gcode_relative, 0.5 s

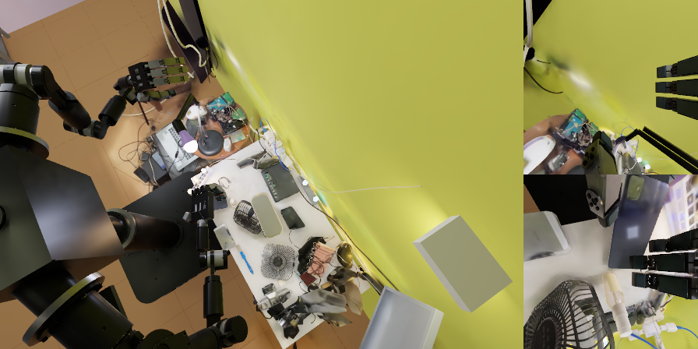R 268 -53 31, 30 -31 -90, -85 -52 -11, 49, tips -105 -55 138, -136 -142 125, -84 -131 134, -62 -151 126. L 416 444 295, 78 2 -63, 63 -1 78, 114, tips -112 41 144, -161 174 130, -136 197 129, -109 216 121. Camera 393 -329 1278, 13 22 -97, 85 -52 0

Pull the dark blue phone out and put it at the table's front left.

T1 G91 G1 X1.2 Y-2.4 Z-12.3 A-0.2 B0.3 C0.0 S47.3
